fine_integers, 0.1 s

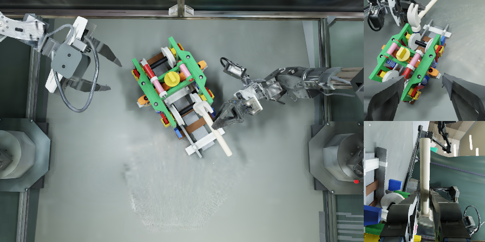R 77 -88 119, -54 84 -1, -20 -11 97, 15. L 169 149 242, -20 -67 -71, -87 46 -19, 45. Camera -4 0 845, 13 -1 -99, 1 -100 1
7686,-8814,11908,8164,-19181,-20273,1455,16949,14910,24200,11988,-21845,7197,4528

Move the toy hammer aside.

8162,-8713,11973,8272,-19096,-20597,0,16935,14907,24196,11984,-21852,7198,4560
